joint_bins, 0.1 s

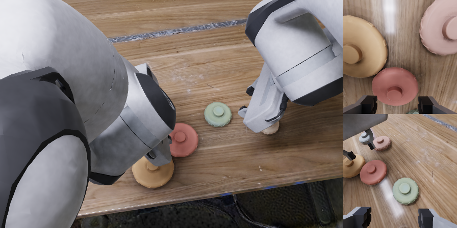R joints 14 12 -12 -144 71 146 -72, 454 -198 114, 15 50 -85, 83 -53 -16, 51. L joints -16 25 -15 -134 -55 163 -21, 442 -13 69, 0 -39 -92, 100 -1 0, 45. Camera 83 34 797, 47 -8 -88, -17 -99 0

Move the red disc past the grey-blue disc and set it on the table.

122 137 129 136 125 114 109 162 127 128 128 128 128 128 127 152
